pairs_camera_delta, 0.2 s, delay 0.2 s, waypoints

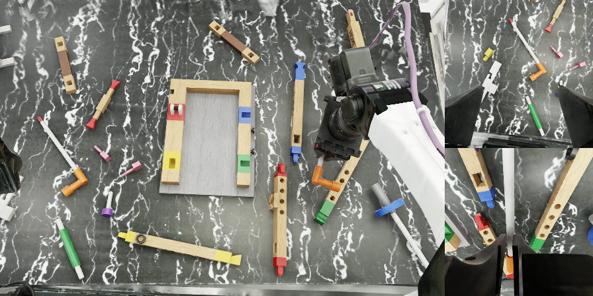R 197 5 754, 2 13 99, 94 32 -6, 9. L -359 22 588, -7 -49 87, 99 -13 0, 90. Camera 803, 2 -34 -94

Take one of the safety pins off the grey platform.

R: position x=+59 y=+14 z=+6 rotation rx=+1.7 ry=+1.2 rz=+0.7 grip=-9 | L: position x=+0 y=+0 z=+0
